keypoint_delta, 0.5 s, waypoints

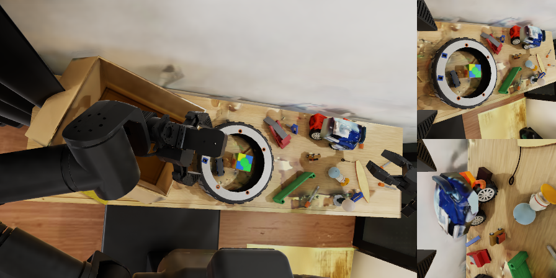R 842 840 19, -44 66 61, -90 -29 -34, 108. L 192 693 22, 60 79 -7, -21 7 -97, 108. Camera 1019, 28 96 7, 96 -28 0

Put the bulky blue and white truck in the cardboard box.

R506488562463504495517559396 L577505528443500467512513442
